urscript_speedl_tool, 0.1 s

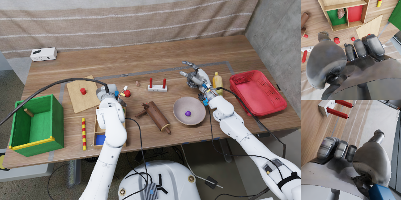R 155 686 620, -97 -6 25, -22 -35 -91, 95, tips -63 -111 233, -62 -224 231, -20 -142 134, 1 -143 131, 21 -149 124. L -152 739 472, 1 100 6, -63 -4 77, 69, tips -74 126 220, -74 209 220, -32 149 122, -11 150 120, 9 156 113. Camera 850, 0 84 54, 100 0 0

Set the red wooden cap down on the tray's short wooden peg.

speedl(in_tool([0.000, 0.000, 0.000, 0.00, 0.00, 0.00]), a=5) # right
rq_move(0) # right
set_thumb([0.000, 0.000, 0.000]) # right
set_index([0.000, 0.000, 0.000]) # right
set_middle([0.000, 0.000, 0.000]) # right
set_ring([0.000, 0.000, 0.000]) # right
set_little([0.000, 0.000, 0.000]) # right
speedl(in_tool([-0.173, 0.096, 0.079, -0.07, 0.49, 0.98]), a=5) # left
rq_move(63) # left
set_thumb([0.000, 0.000, 0.000]) # left
set_index([0.000, 0.000, 0.000]) # left
set_middle([0.000, 0.000, 0.000]) # left
set_ring([0.000, 0.000, 0.000]) # left
set_little([0.000, 0.000, 0.000]) # left
